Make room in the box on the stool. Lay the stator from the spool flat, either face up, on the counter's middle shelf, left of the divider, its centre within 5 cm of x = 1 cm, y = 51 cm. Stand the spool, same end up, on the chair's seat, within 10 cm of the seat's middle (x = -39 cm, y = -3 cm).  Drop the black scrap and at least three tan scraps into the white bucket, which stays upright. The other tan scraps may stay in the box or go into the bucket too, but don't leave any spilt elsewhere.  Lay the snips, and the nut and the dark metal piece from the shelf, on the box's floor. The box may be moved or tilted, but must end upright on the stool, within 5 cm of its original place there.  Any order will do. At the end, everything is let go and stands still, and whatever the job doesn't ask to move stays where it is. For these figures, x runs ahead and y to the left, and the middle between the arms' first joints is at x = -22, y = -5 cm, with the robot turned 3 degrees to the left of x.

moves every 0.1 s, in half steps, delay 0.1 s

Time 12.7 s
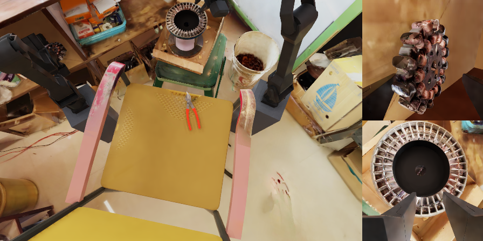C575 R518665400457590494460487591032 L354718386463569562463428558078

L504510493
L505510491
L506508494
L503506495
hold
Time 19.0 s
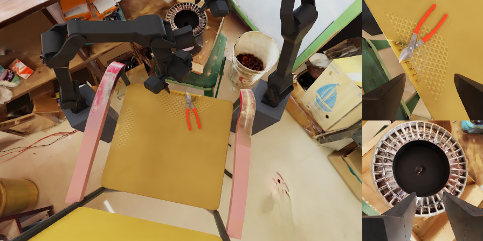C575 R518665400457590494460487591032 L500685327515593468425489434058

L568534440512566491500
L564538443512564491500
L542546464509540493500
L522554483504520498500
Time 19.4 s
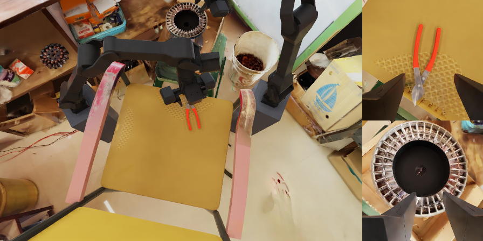C575 R518665400457590494460487591032 L511693315507595470404498471058

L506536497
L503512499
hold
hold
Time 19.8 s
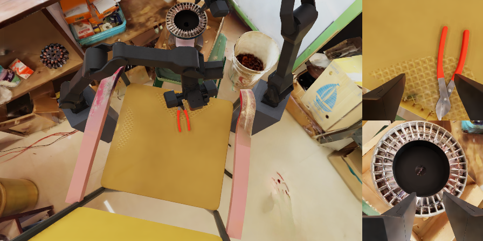C575 R518665400457590494460487591032 L512697315506595470404497472058

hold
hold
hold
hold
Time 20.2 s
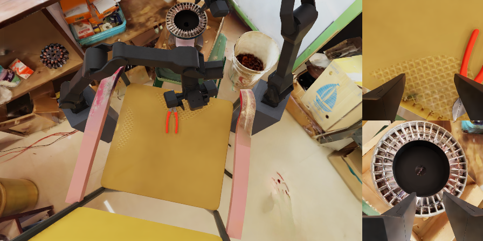C575 R518665400457590494460487591032 L512697315506595470404497472058

L489498498510504499500
L473498498520508498500
L473498498522510499500
L477502500520508502500
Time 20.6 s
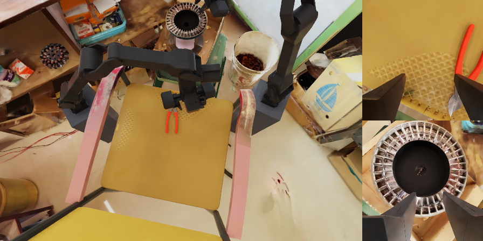C575 R518665400457590494460487591032 L508697315506598480403501476058

L479500497520510502500
L476502497524512503500
L467502497536518505500
L456504495547522507500
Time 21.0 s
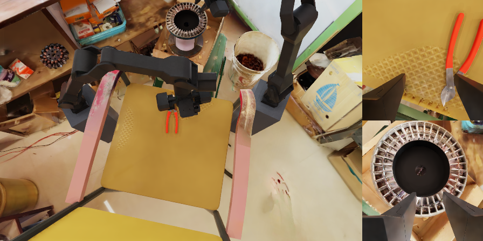C575 R518665400457590494460487591032 L503697315503600496401502485058

L454504496550524509500
L455502497549524508500
L466500498536518505500
L477500500526512504500
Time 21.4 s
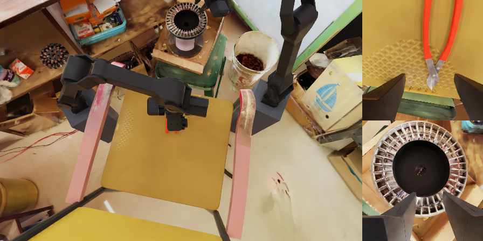C575 R518665400457590494460487591032 L495697315500596529400499503058

L488502500512506503500
L496500500
hold
hold
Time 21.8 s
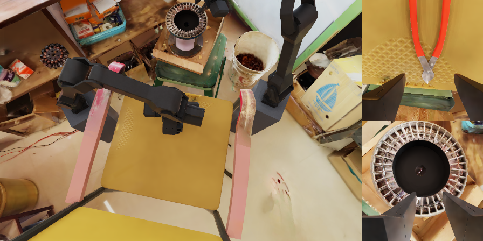C575 R518665400457590494460487591032 L493697315499594533400497505058

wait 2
L501522498
L502542497
L500548500
L500544500
L500534500
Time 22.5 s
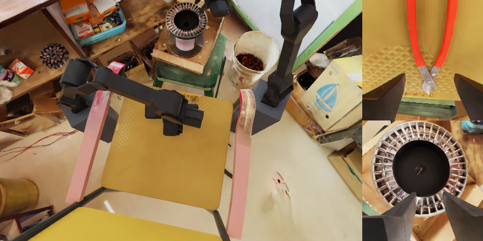C575 R518665400457590494460487591032 L493705315500594533400498505058

L500526500
L500516500
L500512500
L500506500500498500460
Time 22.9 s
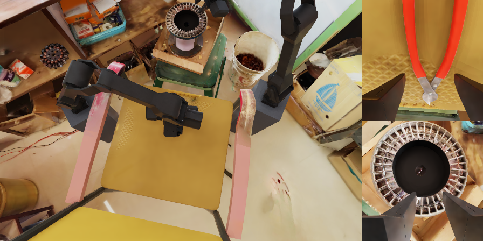C575 R518665400457590494460487591032 L493709315500594533400498505058

L499504502500498500460
L500502500500500500460
L498502499499500502465
L500500500500500500465
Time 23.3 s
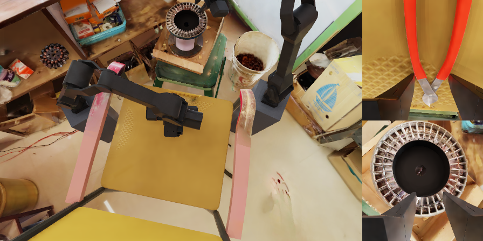C575 R518665400457590494460487591032 L493709315500594533400498505036

L500502500500500500465
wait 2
L498476499
L498450499
L500436500
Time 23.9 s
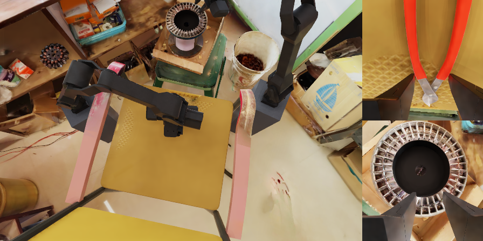C575 R518665400457590494460487591032 L493705315499594533400497505036

L502438501
L503464499
L502486501
hold
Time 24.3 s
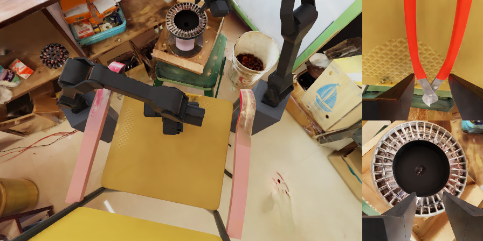C575 R518665400457590494460487591032 L493698315499594533400497505036

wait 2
L494478518497488501490
L487458538495474501490
L479440559493460500490
L474434568493454500490
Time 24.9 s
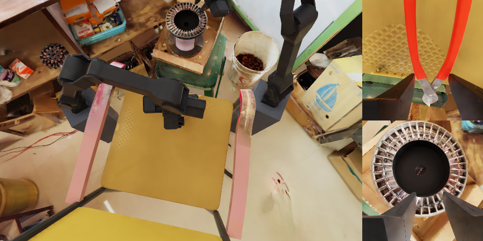C575 R518665400457590494460487591032 L491691321493595530401496490036

L476446556493464500490
L483464536494476499490
L481466540494474494490
L473456558493464491490
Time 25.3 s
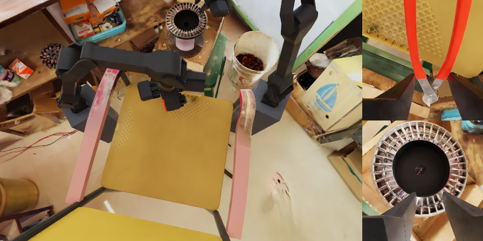C575 R518665400457590494460487591032 L487682331489597523405497468036

L454448577492448486490
L443442589491438481490
L429446588490432478490
L422450581492432479490
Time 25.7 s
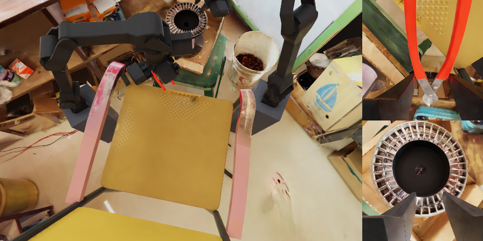C575 R518665400457590494460487591032 L476671348493599514426504433036

L407460566492432482490
L400464559492432482490
L391474547495432481490
L389480539498430480490
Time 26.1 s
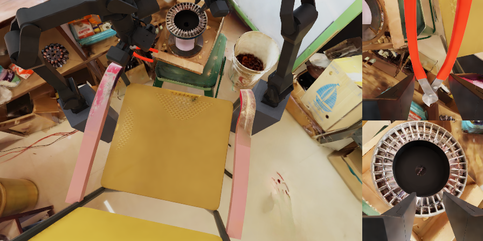C575 R518665400457590494460487591032 L459664359500600509460508409036

L390492528502434480490
L394500521506438478490
L420506513506454482490
L444504509503468488490
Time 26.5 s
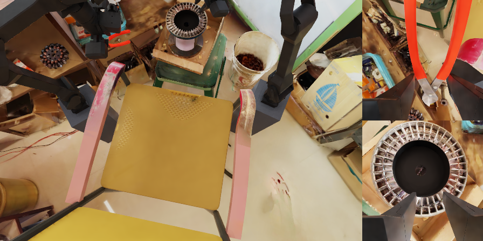C575 R518665400457590494460487591032 L436662366510598514509513401036

L475502504501486494490
L492500502
hold
hold
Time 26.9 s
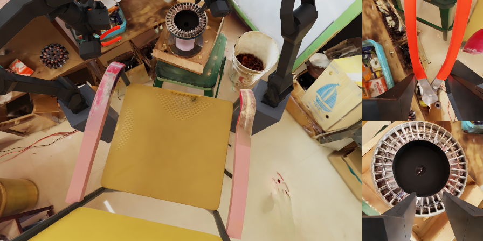C575 R518665400457590494460487591032 L433662366512598515516513402036

hold
hold
R514500496510496506518
R526498495522494513518
R534498494532492517508
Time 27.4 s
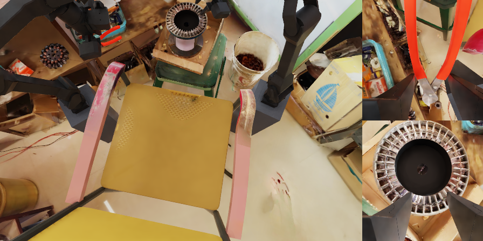C575 R521665400454589499459480589052 L433662366512598515516513402036

R535498493534492518500
R527498493529494515500
R520502493522496511500
R525506489531494514500
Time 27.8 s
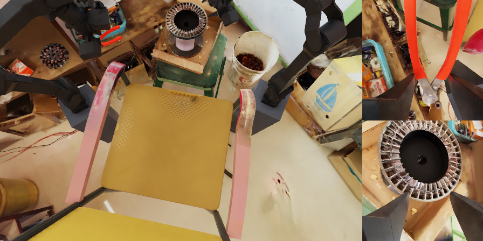C575 R526665399445583512458460582049 L433662366512598515516513402036

R532512484544492519500
R530518481555490525500
R523522477558492527500
R511524474555492528500
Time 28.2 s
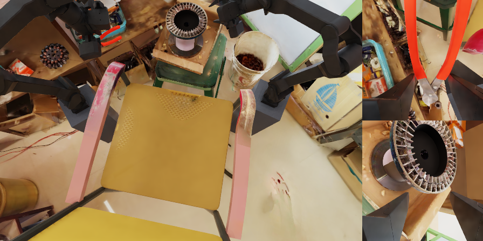C575 R532669396431563535464428559049 L433662366512598515516513402036

R500522472553490529500
R493524468547490526500
R488524465547490523500
R485524466537490515500
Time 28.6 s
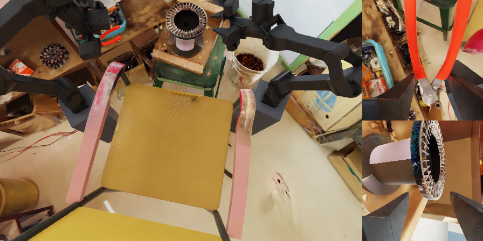C575 R530673392420539546474409532049 L433662366512598515516513402036

R485522470531490511500
R490514485516494505500
R497504494
R500498500
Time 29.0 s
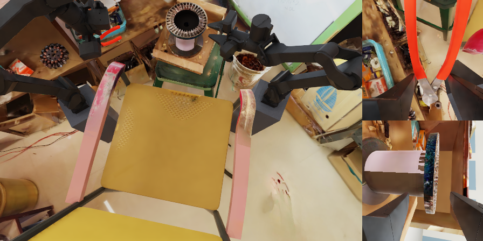C575 R528676388415525546479403514049 L433662366512598515516513402036

hold
hold
hold
hold
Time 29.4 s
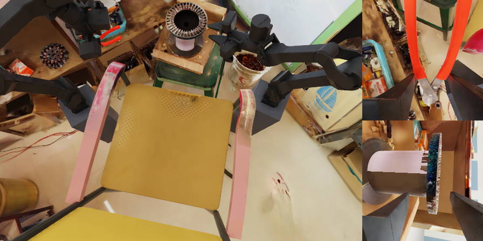C575 R527676387415525546479403514049 L433662366512598515516513402036

R486498508502500504500
R472498516505500508500
R468496518505500508500
R472496516503500506500
R476498514
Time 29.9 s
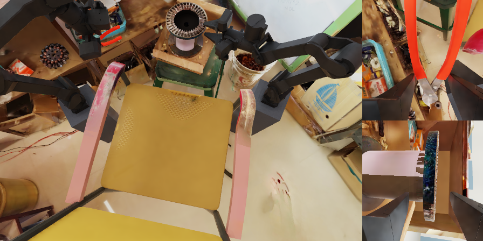C575 R523676390414521547483402511049 L433662366512598515516513402036

R479500511
R489498507500500500460
R496502502500500500460
R499498502500500500465
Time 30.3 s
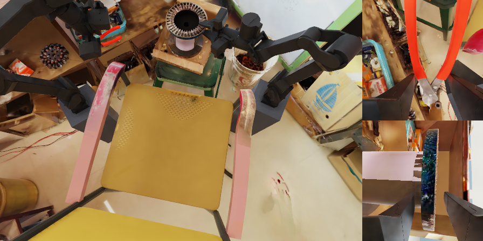C575 R519676392414520547483402511015 L433662366512598515516513402036

R500500500500500500486
R500498500500500500487
R500500500500500500487
R500500500500500500487
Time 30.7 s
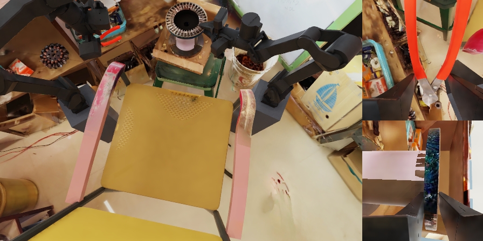C575 R519676392414520547483402511014 L433662366512598515516513402036

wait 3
R500482500506500510490
R500466500510500518490
R501454498511502521490
R500446500509500519489
R502434501506500510489
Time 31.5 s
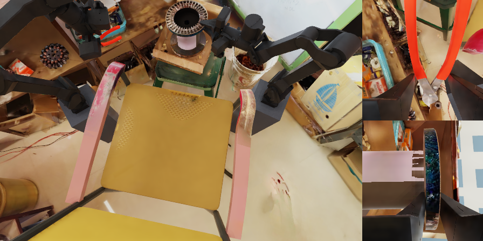C575 R519670392413509548494400507012 L433662366512598515516513402036

R500416500504500505489
R498420499
R500436500
R502462501
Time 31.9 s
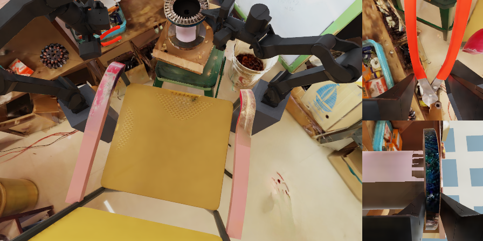C575 R519658392413507548496400506012 L433662366512598515516513402036

R500482500
R498494499
R500494500
R500492500
R500492500
R500494500
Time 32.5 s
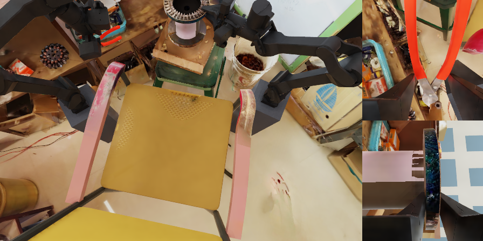C575 R519654393413506548496400506012 L433662366512598515516513402036

hold
hold
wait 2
R483496478502492501490
R464492455502484504490
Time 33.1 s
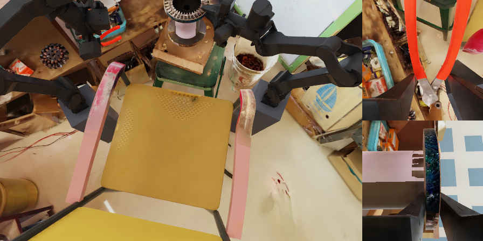C575 R518654392412506548496400505012 L433662366512598515516513402036

R439490427502474504490
R427490411502468504490
R425494400503466502490
R427498396503464502490
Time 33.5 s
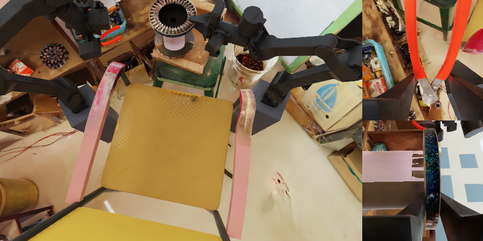C575 R504652374404502528498400502012 L433662366512598515516513402036

R435502394504464500490
R442504389504464498490
R450506384502464497490
R454512382501464494490
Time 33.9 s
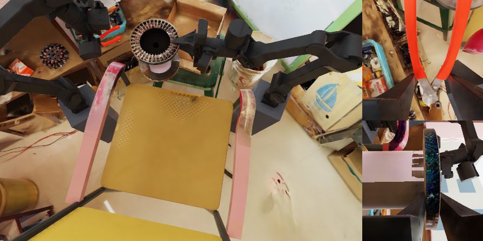C575 R491653352400503504497400500012 L433662366512598515516513402036

R459516381501462494490
R461518382500462493490
R465524382500462493490
R469524379499462495490
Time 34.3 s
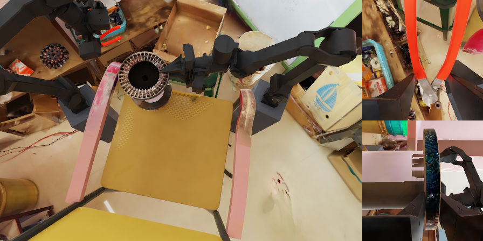C575 R482657328403508478493400498012 L433662366512598515516513402036

R476530379499464497490
R481530379498464499490
R493536382497468501490
R503536385496472502490
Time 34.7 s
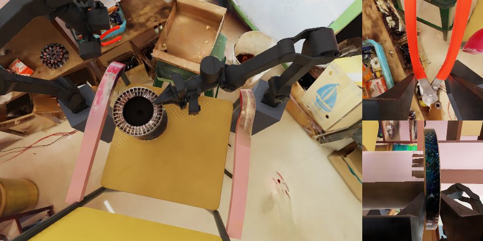C575 R478663303412508454492400497012 L433662366512598515516513402036

R506544420497482501490
R502548453497490501490
R500544484
R500536496
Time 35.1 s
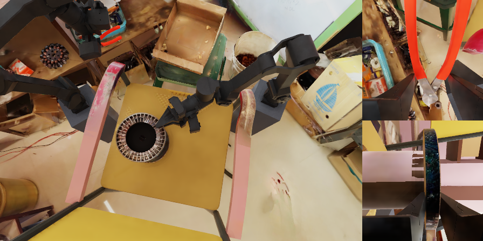C575 R479671291416507446493400498012 L433662366512598515516513402036

R500522500
R502516501
R502512501
R502508501
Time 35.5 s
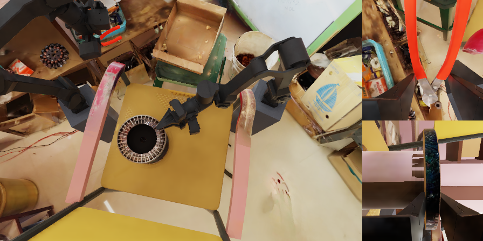C575 R479674291416505446495400499012 L433662366512598515516513402036

R503508499501500498540
R502506501501500498540
R502508501499500497540
R502508501499500497524
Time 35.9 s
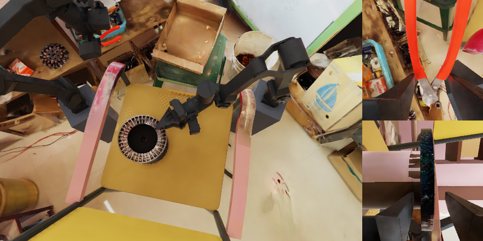C575 R479674291416505446495400499047 L433662366512598515516513402035

R500506500501500498505
R500504500
R500504500
hold
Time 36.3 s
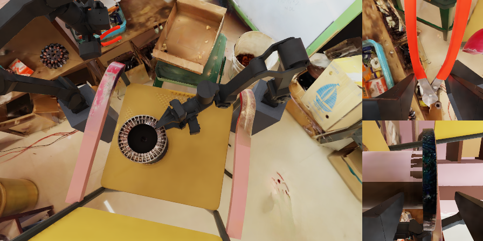C575 R479674291416505446494400499061 L433662366512598515516513402035

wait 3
R507502504507500488500
R513504510515500479500
R524504514520500470500
R527504518523500465500
